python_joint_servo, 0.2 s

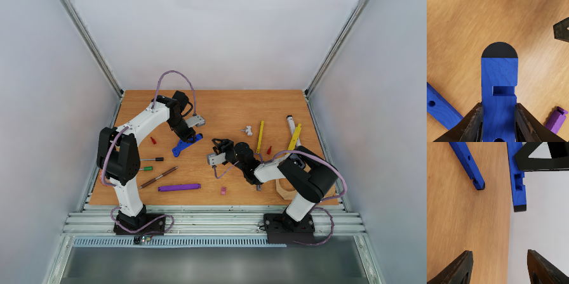R joints 43 100 30 53 -2 -81, 320 -4 110, 68 67 -29, 32 8 94, 45. L joints -22 111 92 -65 20 30, 339 102 124, -4 -36 -93, -80 -55 24, 26. Camera -107 4 858, 51 0 -86, 0 -100 0
right.servo_j([0.753, 1.743, 0.521, 0.931, -0.028, -1.418])
right.gripper.move(0.045)
left.servo_j([-0.388, 1.933, 1.598, -1.128, 0.351, 0.522])
left.gripper.move(0.026)

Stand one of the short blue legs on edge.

right.servo_j([0.771, 1.765, 0.580, 0.961, -0.070, -1.499])
left.servo_j([-0.387, 1.934, 1.589, -1.119, 0.347, 0.518])
left.gripper.move(0.000)
